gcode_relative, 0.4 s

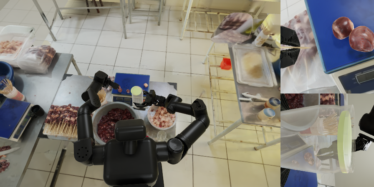R 502 -21 199, 35 89 -29, 93 -36 0, 90. L 693 221 109, 33 5 -94, -82 51 -25, 3. Camera -180 -44 1427, 51 -2 -86, -6 -100 -1

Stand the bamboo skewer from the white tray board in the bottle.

T1 G91 G1 X0.0 Y0.0 Z0.0 A0.0 B0.0 C0.0 S49.2
T2 G91 G1 X2.1 Y3.9 Z8.3 A-0.2 B0.1 C0.1 S0.0
